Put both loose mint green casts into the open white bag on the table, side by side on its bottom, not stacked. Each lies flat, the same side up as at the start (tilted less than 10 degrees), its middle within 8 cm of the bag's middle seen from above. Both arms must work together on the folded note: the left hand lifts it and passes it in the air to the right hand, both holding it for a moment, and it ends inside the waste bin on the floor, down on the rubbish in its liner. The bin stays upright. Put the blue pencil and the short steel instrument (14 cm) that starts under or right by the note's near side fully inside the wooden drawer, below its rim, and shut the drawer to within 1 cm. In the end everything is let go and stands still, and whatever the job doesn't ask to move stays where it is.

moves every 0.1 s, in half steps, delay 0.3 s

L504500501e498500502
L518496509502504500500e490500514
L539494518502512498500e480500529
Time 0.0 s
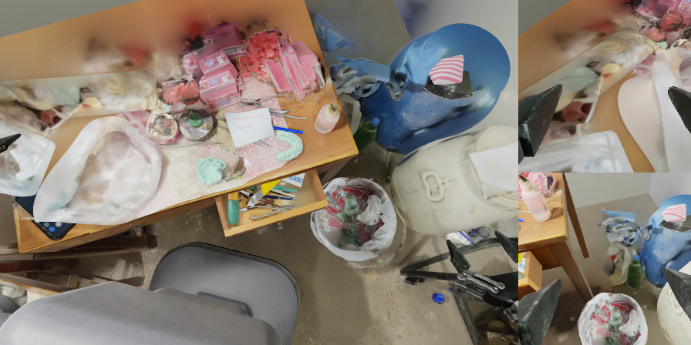C578 R595653255487559580599501516089e557613117 L381650309550557565579500439088e348619172

L558490526501516496500e469500547
L574486531503520495500e464498558
L588486533503524495500e460496573
L606482532503528495500e457492587
L618480531503532495500e457488602
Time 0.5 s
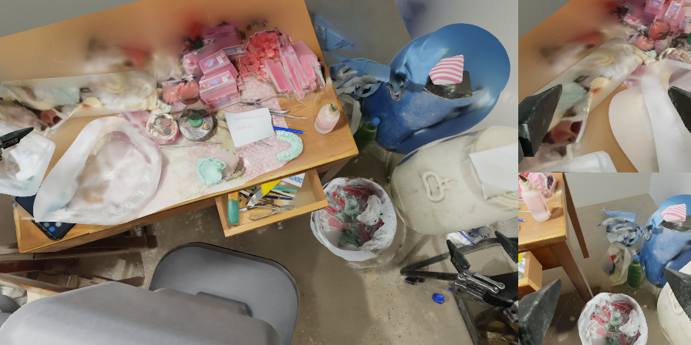C578 R595653255487559580599501516089e557613117 L390648313557555561574499432088e344619179

L629480523502534498500e459480614
L636484514500536500500e466472622
L640486501500538502500e473464629
L642490491499538504500e484452634
L640496479497538507500e495442638
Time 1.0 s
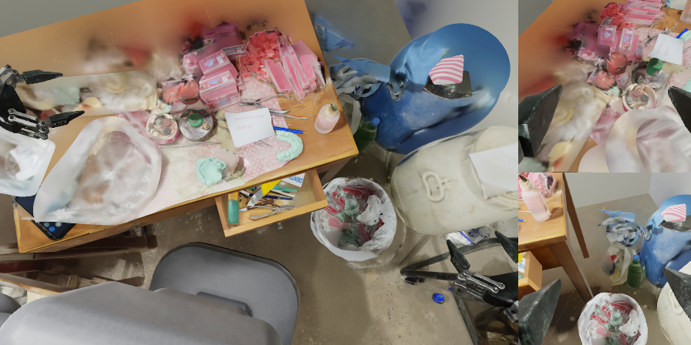C578 R595653255487559580599501516089e557613117 L420643320573552544553499415088e334614203

L635502467498538510500e509432638
L625512457498536514500e523424636
L616522448496536517500e536416632
L602530440495534521500e551404624
L582538441498530525500e566396613
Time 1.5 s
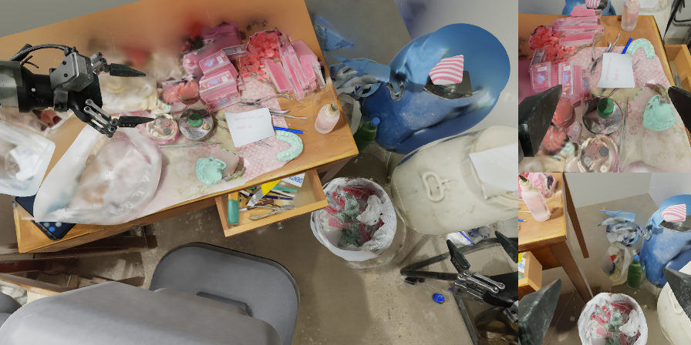C578 R595653255487559580599501516089e557613117 L456642315580557517521499402088e332600238

L566546441498528527500e578396599
L550554444499526531500e590394587
L533558450501522532500e598396572
L518560459503518532500e603398555
L503562467505516534500e607404540
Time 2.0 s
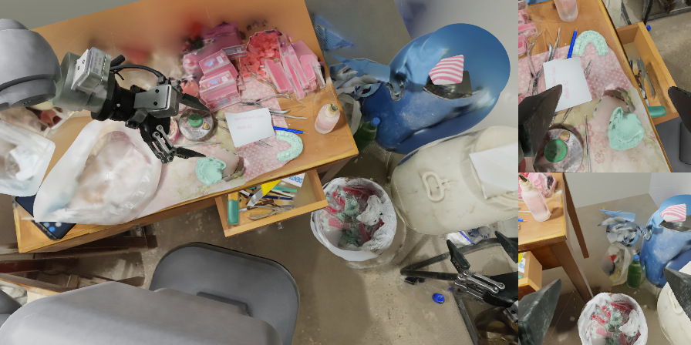C578 R595653255487559580599501516089e557613117 L479651300568573493493497400088e348575267

L488560477507512533500e609410528
L480554487509510533500e607418514
L471550494509508531500e604428504
L467544499508506529500e597438497
L465536507510504527500e590446490
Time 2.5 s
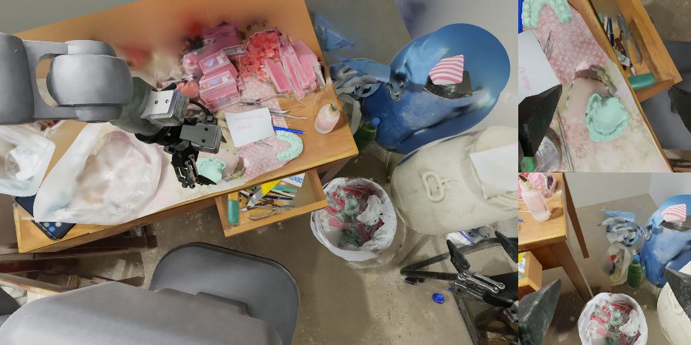C578 R595653255487559580599501516089e557613117 L481668290540591488479496402088e377550280

L468528513510502523500e579456488
L470522515509502519500e567466486
L476516514508500515500e552474486
L481510511508500511500e539482488
L489506508505500505500e521488493
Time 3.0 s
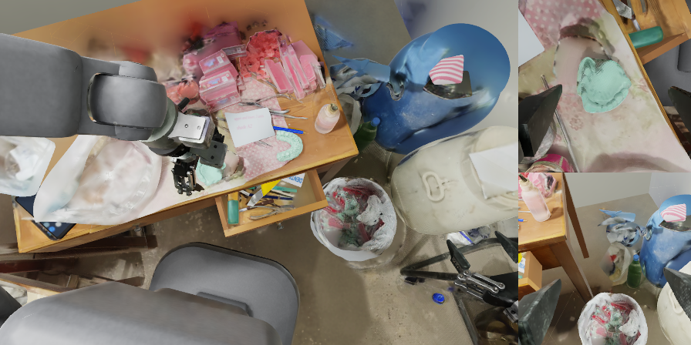C578 R595653255487559580599501516089e557613117 L472677290518598493476498403088e398537279

L494502501e510496497
hold
hold
hold
hold
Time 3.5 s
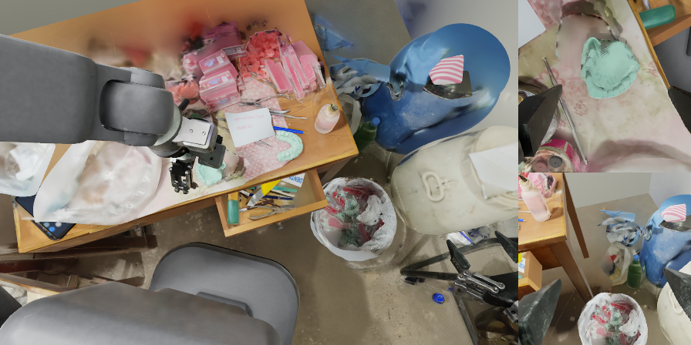C578 R595653255487559580599501516089e557613117 L470678292514599497476500403088e406534278

L502524502
L506546501
L506554497498498502500
L506548499
L506540501
L504536499e501536532
L502522500500500500460e493526521
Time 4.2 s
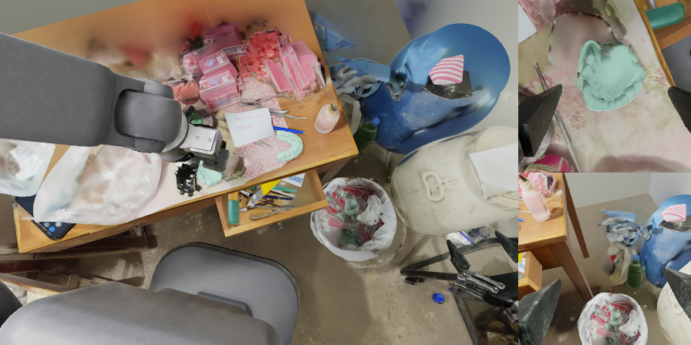C578 R595653255487559580599501516089e557613117 L471686292513599497477500403088e409538283

L502508498498500498460
L502500502500500498460
L502500502500498500460
L502500502500500500460
L500500502500500500460
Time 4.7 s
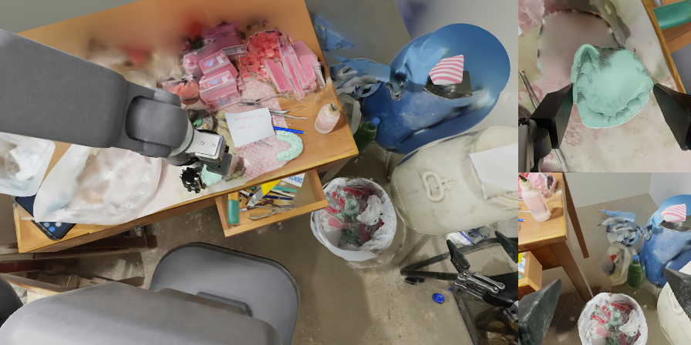C578 R595653255487559580599501516089e557613117 L471692292513599497477500403066e410543288

L502482502
L502464500
L502442502
L500430500
L501440504
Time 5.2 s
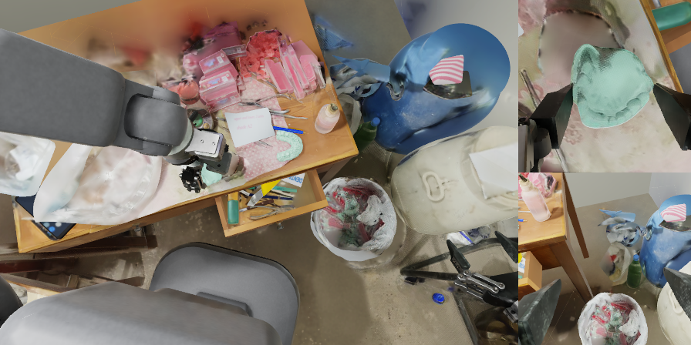C578 R595653255487559580599501516089e557613117 L472690292513599496477500403066e409542286

L501456504
L500478500e505480477
L500492498e510488486
hold
hold
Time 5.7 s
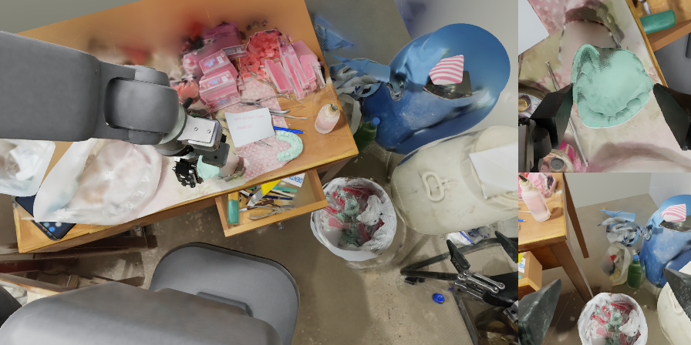C578 R595653255487559580599501516089e557613117 L472677292514599497477500403066e404534278

hold
hold
L475496494500506500490
L448492488500512500490
L416488480498516500490
L397484475498522500490
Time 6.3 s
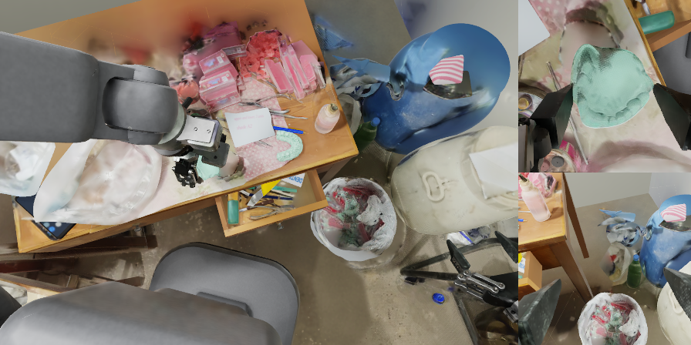C578 R595653255487559580599501516089e557613117 L471676292514599497476500403066e404533276

L391484472500522500490e418482429
L390484470500520500490e421484421
L388484470498520502490
L391482472500520500490
L393484474500522500490
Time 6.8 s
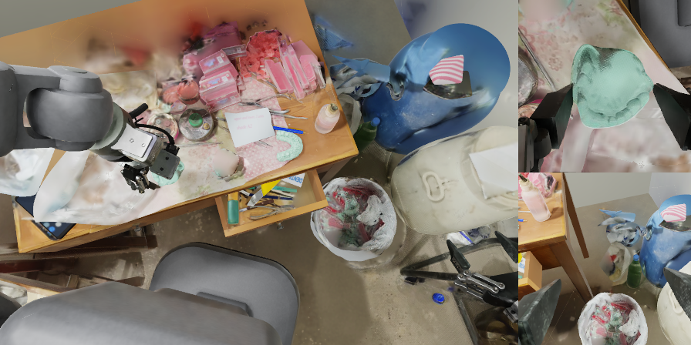C578 R595653255487559580599501516089e557613117 L448673287513599495458500409066e387530263

L393484472500520500490
L412510479500514500490
L431536484500510498490
L457560486
L478572491
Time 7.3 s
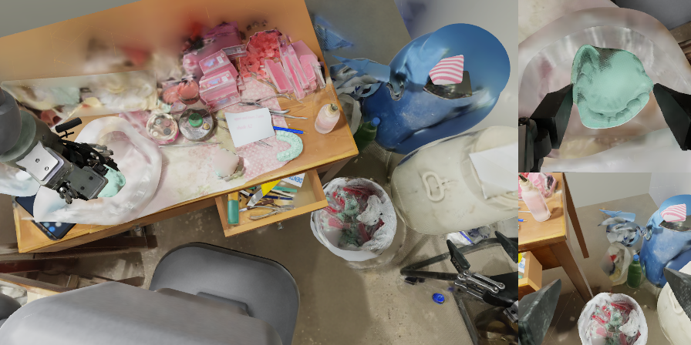C578 R595653255487559580599501516089e557613117 L421670281510599492440500420066e369530243

L488568490
L493558491
L495544497
L498534498
L498516502500500502514
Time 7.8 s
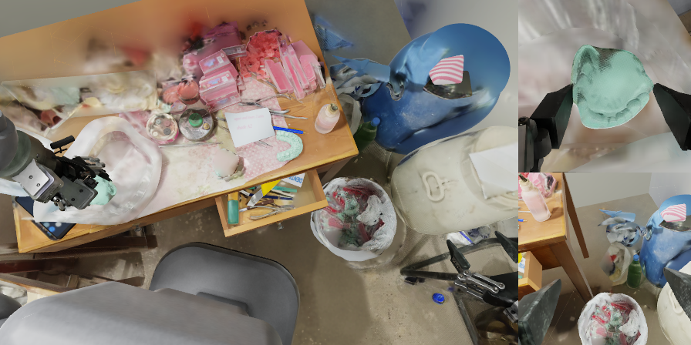C578 R595653255487559580599501516089e557613117 L413684279511599492437501422066e363536249

L498506502500500502508
L499500504500500500506
hold
hold
hold
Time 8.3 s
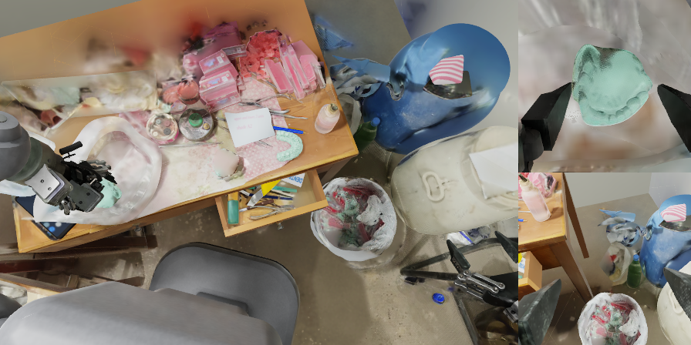C578 R595653255487559580599501516089e557613117 L412690278511599491437500422073e363540254

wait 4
L500474500
L500448500
L517422506502496500500
L531406507502492500500
L569436518504482497495
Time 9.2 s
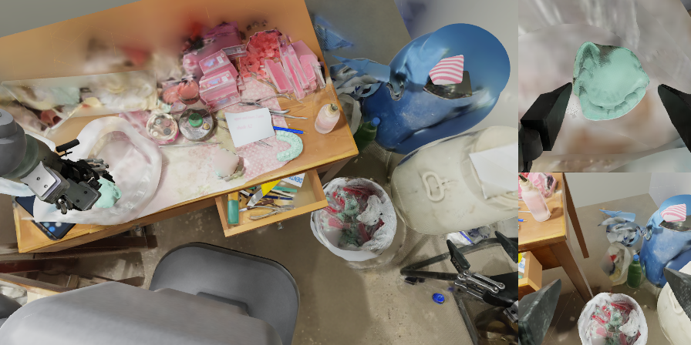C578 R595653255487559580599501516089e557613117 L412686278511599491437499422073e363538252

L599472525503472495495
L608494520499472496493
L609498522500472498495
L609500524500470498494
L611500524499470496495
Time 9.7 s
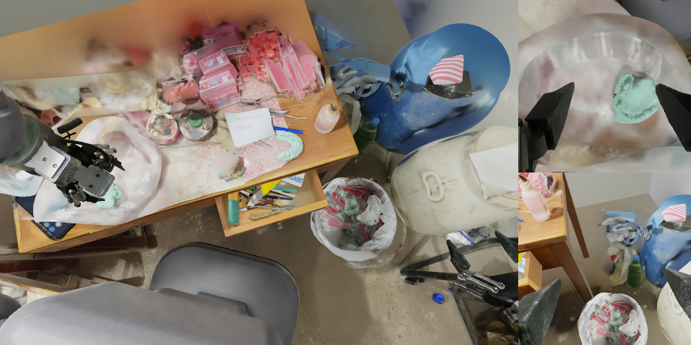C578 R595653255487559580599501516089e557613117 L428672282515599493453501412069e369531247

L611500524499470496494
L611500524502470498495e591490555
L611500524502470498494e606484545
L609500526502470498495
L609500528501470496494
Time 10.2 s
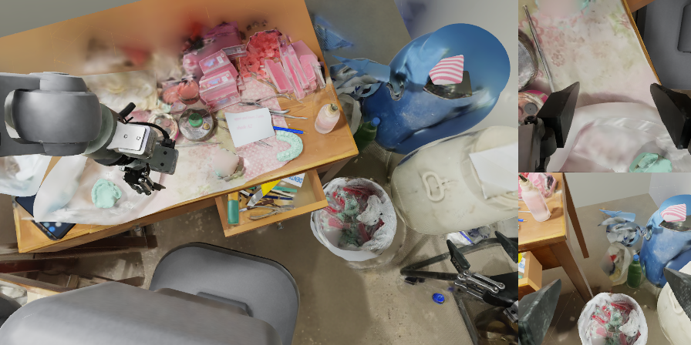C578 R595653255487559580599501516089e557613117 L456671288519598498483501401060e384531264

L611498526501470496495
L611498526499470496494e597504524
L613498525499470496495e592510522
L614498529501468496493
L615498525501468496495
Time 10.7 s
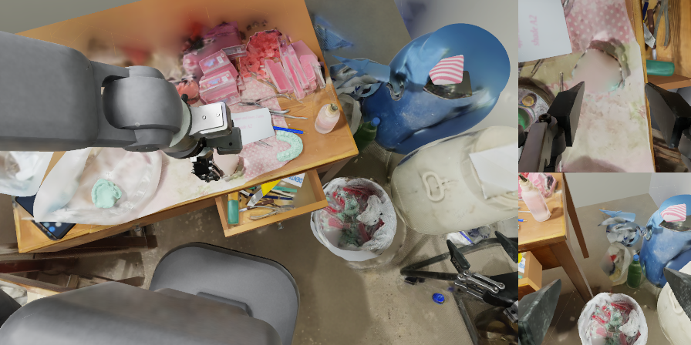C578 R595653255487559580599501516089e557613117 L484671294522597504514501401052e408531274

L603518525502474498495e567546542
L593538524502480498500e554566561
L558552509497488496500
L531550503
L507532503e499538533
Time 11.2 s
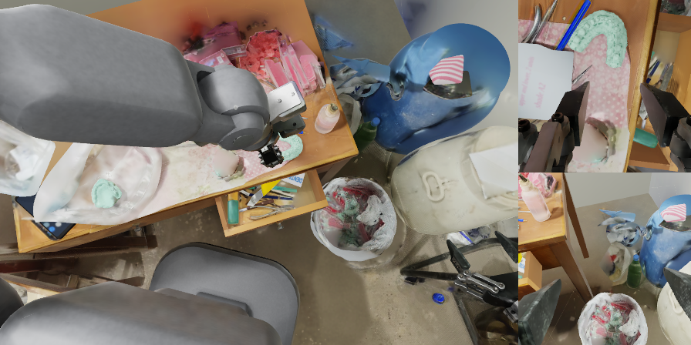C578 R595653255487559580599501516089e557613117 L510673301522597511541501409044e428536280

L502514500e493524521
L504502497
hold
hold
hold
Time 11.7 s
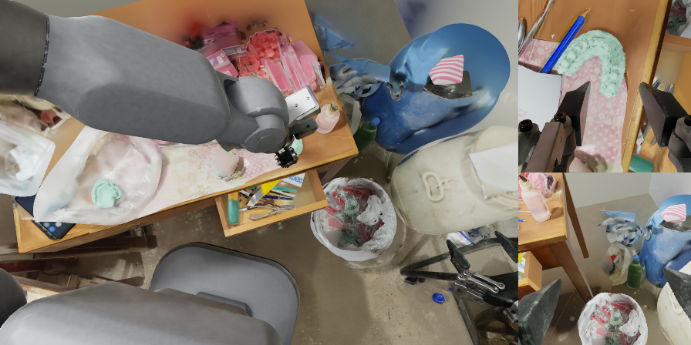C578 R595653255487559580599501516089e557613117 L516681302523597511544500410043e433546289

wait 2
L507518503
L511538508
L512546510e498560543
L509542509e487568547
L512536500
L510534498
L507520503500500500460e493536519
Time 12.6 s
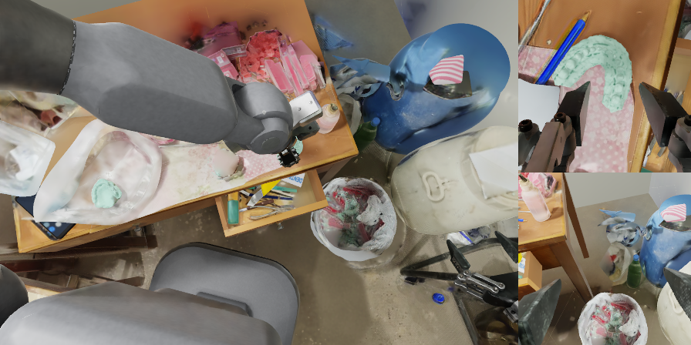C578 R595653255487559580599501516089e557613117 L518687304523597512544501410043e434553293

L500508502500500500460e486526516
L502500498500500500469
L500500498500500500474
L502500498500500500474
L500500498500500500474
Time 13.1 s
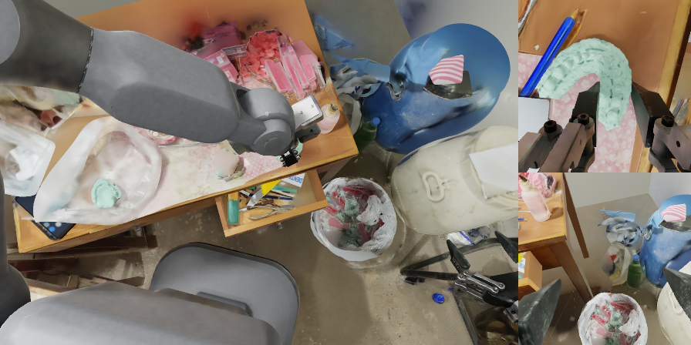C578 R595653255487559580599501516089e557613117 L519693304523597511544500410026e432561299

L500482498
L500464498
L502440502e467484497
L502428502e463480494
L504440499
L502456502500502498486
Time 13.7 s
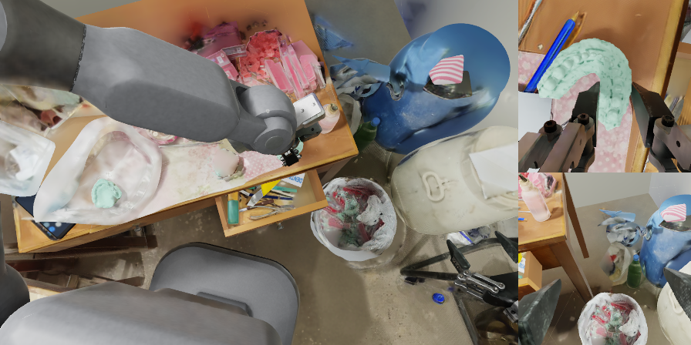C578 R595653255487559580599501516089e557613117 L519688304523597511544500410026e431559298

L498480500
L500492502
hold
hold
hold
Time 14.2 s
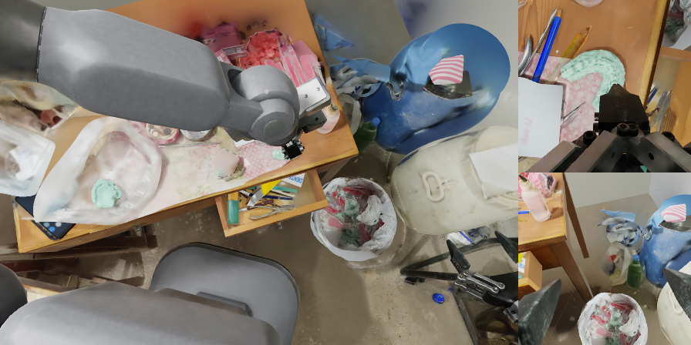C578 R595653255487559580599501516089e557613117 L519677304524597511543499410000e425556297

hold
L494504499500512500514
L488508498500522500512
L477514493498532500530
L472518490498542502523e482496499
L476516491498532500524e498478488
L480510499502522502514
L488506500502512502508
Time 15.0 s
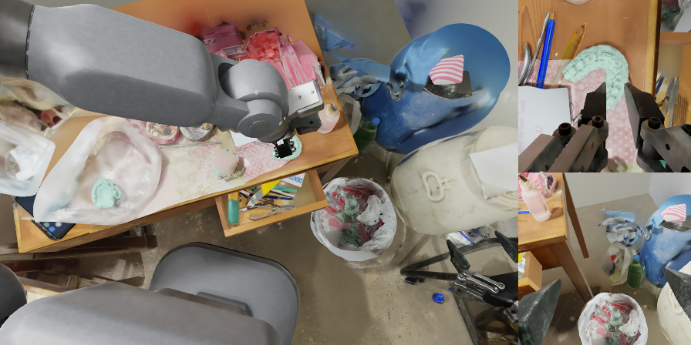C578 R595653255487559580599501516089e557613117 L517679304525597506524500403022e421557298

L496502499e505492495
Le505492495
hold
hold
hold
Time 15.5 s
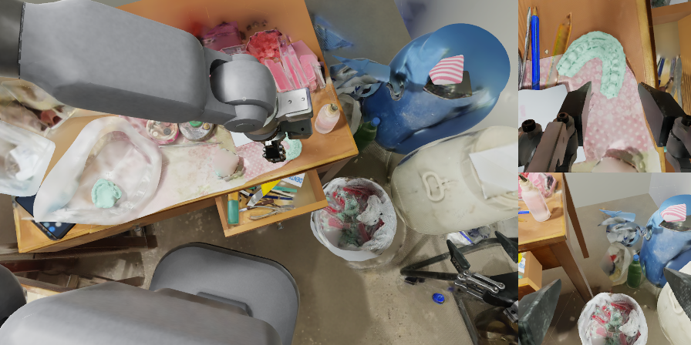C578 R595653255487559580599501516089e557613117 L513680303525597503510500401041e421555296

L506522499
L510542500
L510548500e535514505
L510542502e535510503
L507536503
L507534505
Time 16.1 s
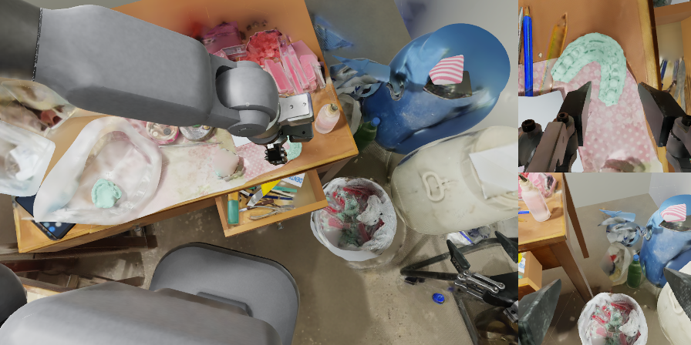C578 R595653255487559580599501516089e557613117 L515685302526597503510500400041e424557297

L505520503500500500460
L503508504500500500460
L501502504500500500470
L500500502500500500474
L500500500500500500474
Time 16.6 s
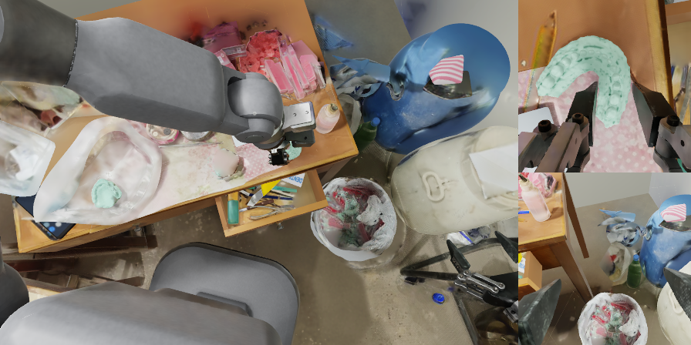C578 R595653255487559580599501516089e557613117 L517693303525597503510500400028e429560298

L500502500500500500474
L500484500
L500464500
L502440502
L502428500
L502438500
L502454500e500456472
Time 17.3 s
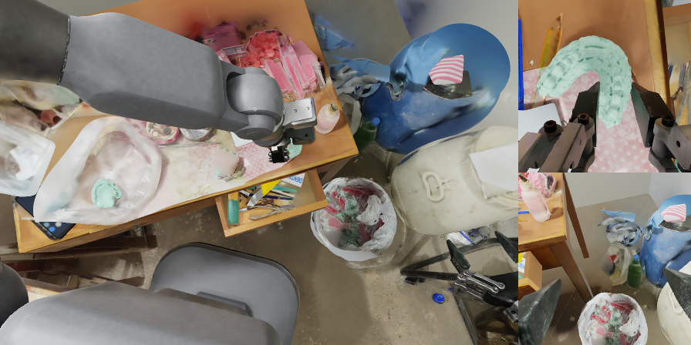C578 R595653255487559580599501516089e557613117 L516688303525597502510500400026e428557297

L500478498e507470479
L498490502
hold
hold
hold
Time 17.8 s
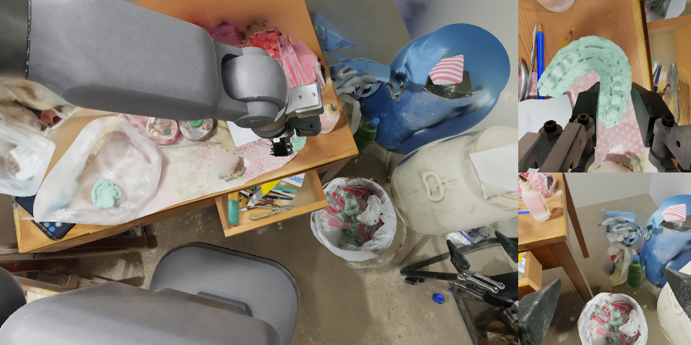C578 R595653255487559580599501516089e557613117 L517677303525597503510500400026e426549292

L475496494500498500490
L450494491500494500490
L415494489500490500490
L396492481500490500490e428458466
L387492477500490502490e428450454
L385490477500488502490
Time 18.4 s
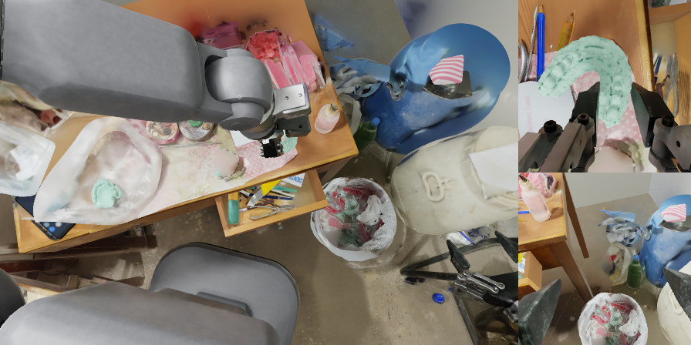C578 R595653255487559580599501516089e557613117 L510676302526597503513500401026e420546290

L386492479500488500490
L387492477498488500490e428460440
L389492476498488502490e441454428
L386490481500488502490
L388490479500488500490
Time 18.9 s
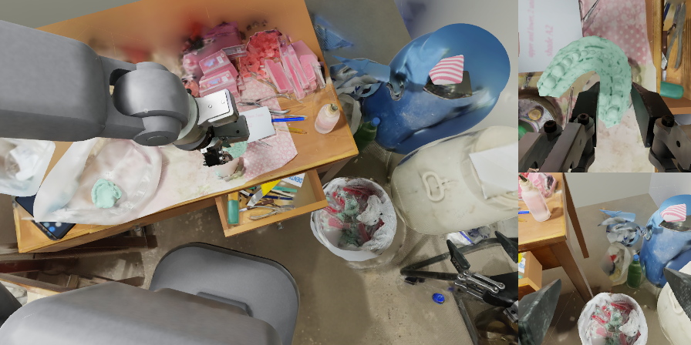C578 R595653255487559580599501516089e557613117 L483674298526596506523500403026e399538280

L389490476500486500490e431476415
L389490476500486500490e445470405
L386490481500486502490
L389492478498486500490
L391494478498486500490e458488397
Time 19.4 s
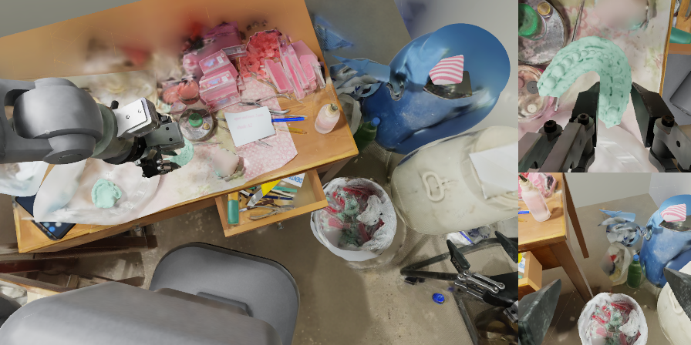C578 R595653255487559580599501516089e557613117 L454671293525597509534500406026e381531262

L413520487500488500490e487488443
L430544494500492500490
L461564494
L480574499
L490566502
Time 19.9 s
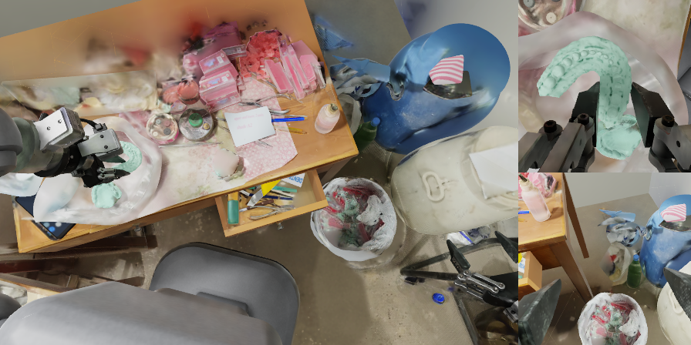C578 R595653255487559580599501516089e557613117 L428674290523597511542500409026e369531244

L492556501
L496542503
L498532500
L500516502500498500514
L500506502500498500508
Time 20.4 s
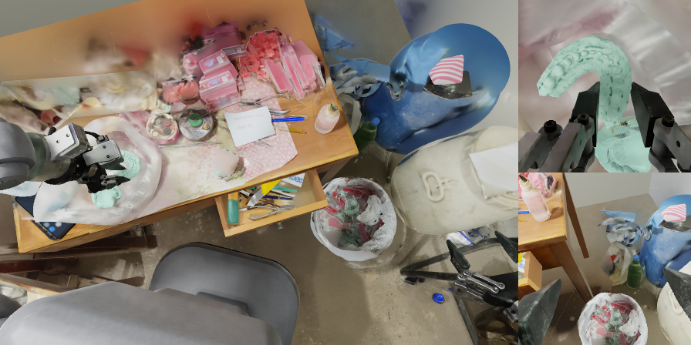C578 R595653255487559580599501516089e557613117 L425688290523597511543499410026e366538255

L501500504502500500506
hold
hold
hold
hold
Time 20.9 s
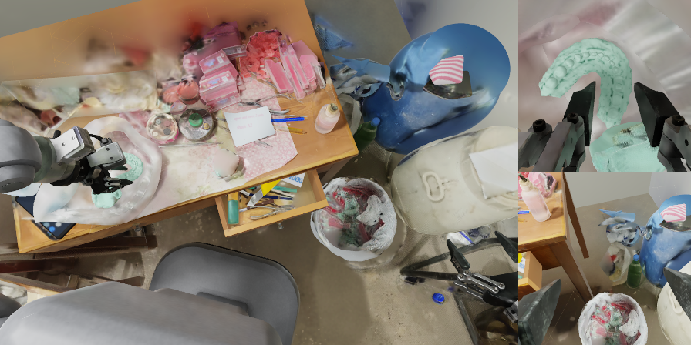C578 R595653255487559580599501516089e557613117 L425691290523597511544500410034e365540258

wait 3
L500474500
L500448500
L507420507500508502500
L518404511500516502500
L539428532504534501500
L553462545506546501500
L561486543502550502500
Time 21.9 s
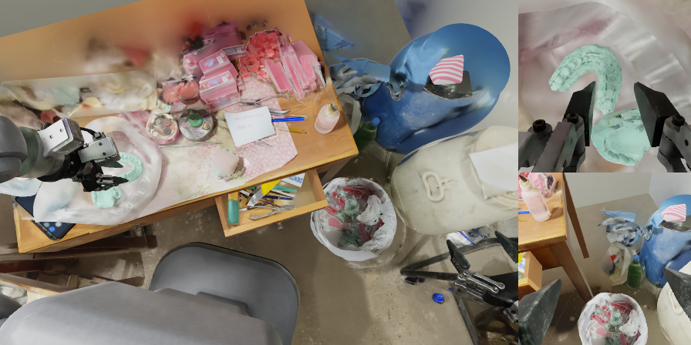C578 R595653255487559580599501516089e557613117 L426679289524597509540498409034e368533250

L563494541500550502500
L563496543502550502500
L563498543502550502500
L565498541500550502494
L565498543500550502494
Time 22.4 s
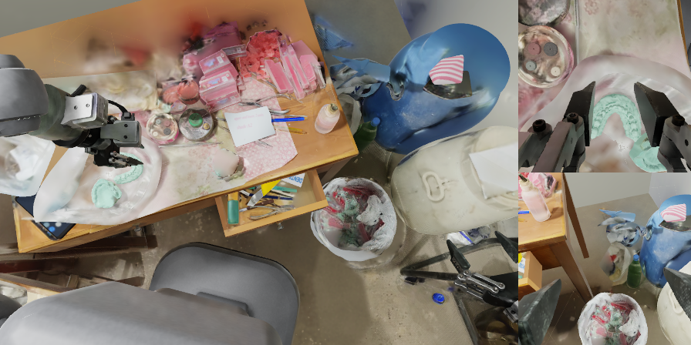C578 R595653255487559580599501516089e557613117 L440671298525597500499501400034e377530257

L565496543502550502494
L565498543502550502500
L565498543500550502500
L565498543500550502500
L565496545502550500500
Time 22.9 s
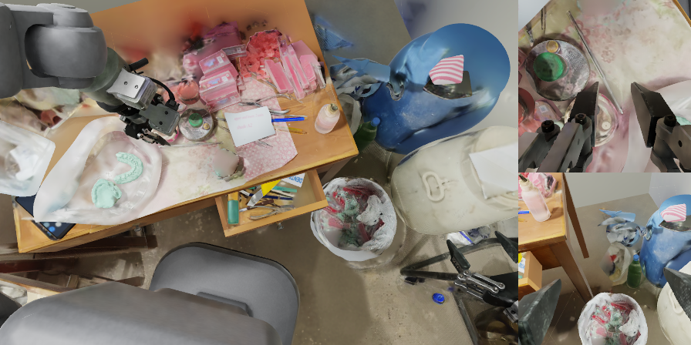C578 R595653255487559580599501516089e557613117 L456671307521597490454501411028e393533272

L567496544502548500500e546538550
L567498544502548502500e542546552
L571498542500550500500
L563522531500544500495
L556548524502534500495
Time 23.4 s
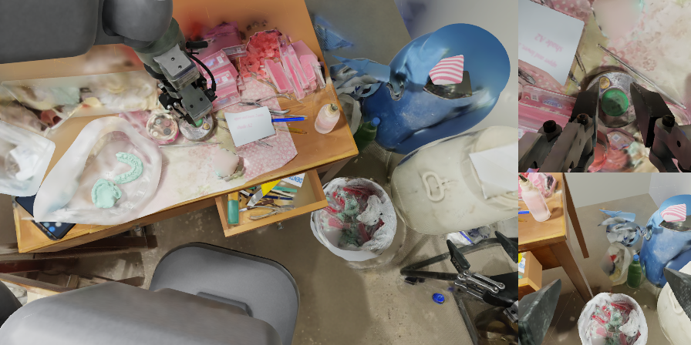C578 R595653255487559580599501516089e557613117 L471670316512598483419500442027e408539284

L533558503500518500500e511562545
L515554494e484558539
L507530493
L507510493
hold
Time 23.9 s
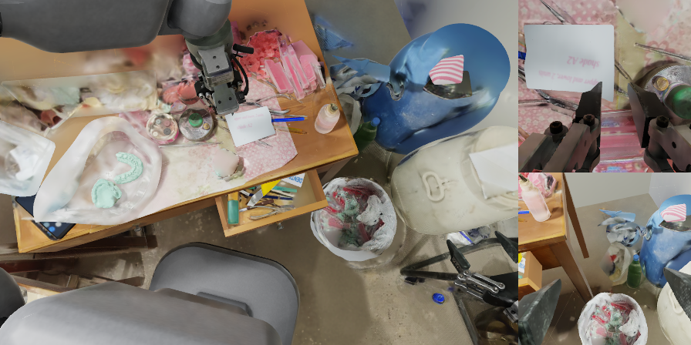C578 R595653255487559580599501516089e557613117 L482679322506598481405500469022e418550294

hold
hold
L504518497500498500500
L505538493500494500500
L502548490e491540522
L498546490498496500500e483544523
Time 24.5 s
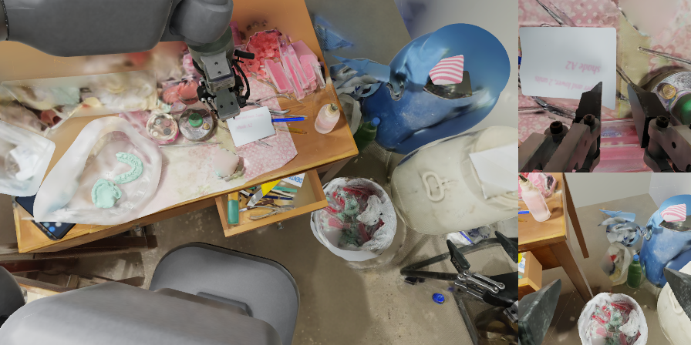C578 R595653255487559580599501516089e557613117 L484682321507598481405500468022e416555297

L504534487
L503524491
L501512496500500500478
L499506496500500502478e493514505
L500502498500500502486e491512505
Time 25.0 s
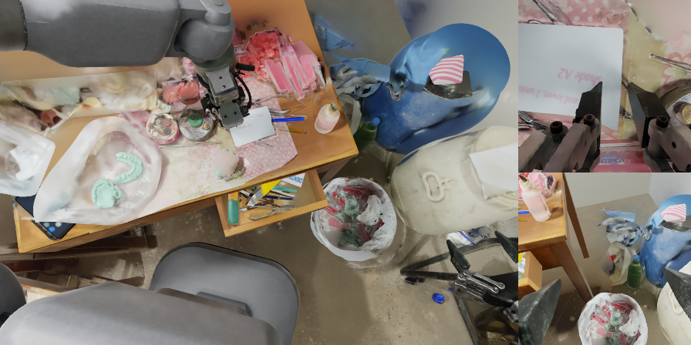C578 R595653255487559580599501516089e557613117 L484691319508598481406500465022e415562300

L501502496498500500493
L500502498500500500493
L500500500500500500493
hold
hold
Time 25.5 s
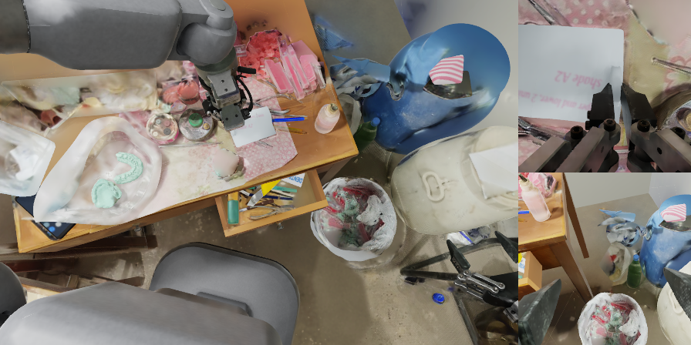C578 R595653255487559580599501516089e557613117 L484692319507598481406500465008e414563301

hold
hold
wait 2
L505476503
L509450505
Re503464495 L522424509
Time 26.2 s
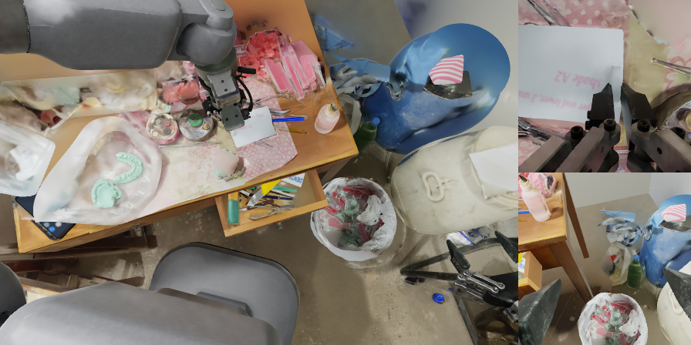C578 R595653255487559580599501516089e557613117 L484692319507598481406500465008e414563301

Re505454495 L525414506e486476488
R474506502498490500500 L542408500e494478489
R447502512504482501500 L558404493
R416502519507472503495 L567410478499496496493
R396504522507464505495e524474509 L568418467497490494493
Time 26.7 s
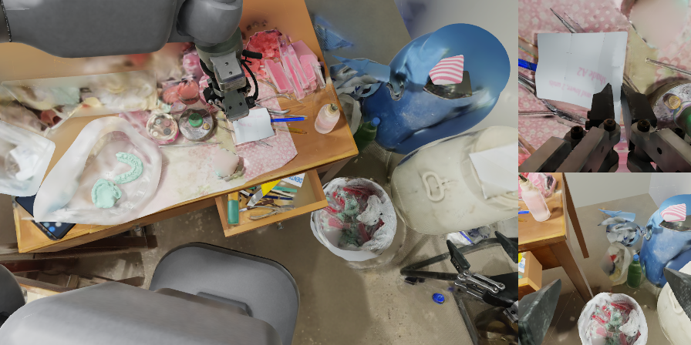C578 R594653255486559579599501517089e558609117 L488677319506598480406499465008e413558298

R387502525509462505493e535476515 L562438444493480493493
R386506521507462505495 L562454426488472490493
R384504522507462507494 L555472409484470490493e478502501
R384502524509462507500 L552478403484468490493e472510504
R386502523509462505495 L553482397482466487493
